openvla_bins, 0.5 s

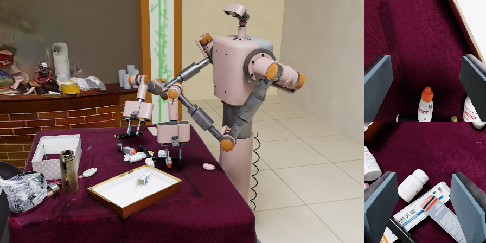R -242 56 1951, -17 93 -31, -96 -9 25, 40. L -37 156 1768, 0 94 33, -98 7 -20, 53. Camera 857, 0 -94 -34

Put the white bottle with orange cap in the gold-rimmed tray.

97 95 218 150 130 122 132 116 110 192 129 139 131 173
